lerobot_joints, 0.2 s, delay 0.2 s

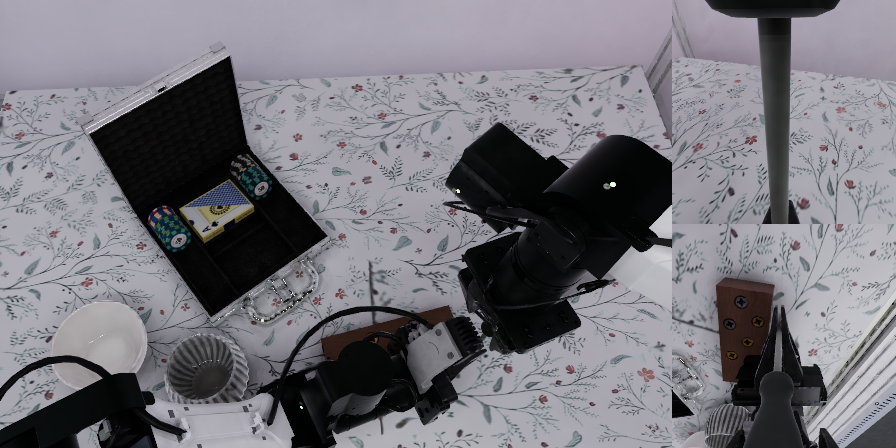R joints 40 100 102 -86 -9 109, 235 -164 215, -2 16 -99, -93 -37 -4, 41. L joints -66 135 77 46 3 2, 246 -174 90, 36 -91 -20, -93 -36 -3, 4. Camera 17 -18 811, 50 1 -87, -3 -100 -2
{"right_j1.pos": 40.5, "right_j2.pos": 100.0, "right_j3.pos": 101.6, "right_j4.pos": -86.5, "right_j5.pos": -8.5, "right_j6.pos": 108.6, "right_grip.pos": 43, "left_j1.pos": -66.3, "left_j2.pos": 134.8, "left_j3.pos": 76.8, "left_j4.pos": 46.3, "left_j5.pos": 2.6, "left_j6.pos": 2.2, "left_grip.pos": 4}

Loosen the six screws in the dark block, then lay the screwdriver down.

{"right_j1.pos": 40.7, "right_j2.pos": 100.1, "right_j3.pos": 101.3, "right_j4.pos": -86.8, "right_j5.pos": -5.0, "right_j6.pos": 110.1, "right_grip.pos": 45, "left_j1.pos": -66.2, "left_j2.pos": 134.8, "left_j3.pos": 76.8, "left_j4.pos": 47.5, "left_j5.pos": 3.0, "left_j6.pos": 2.6, "left_grip.pos": 0}
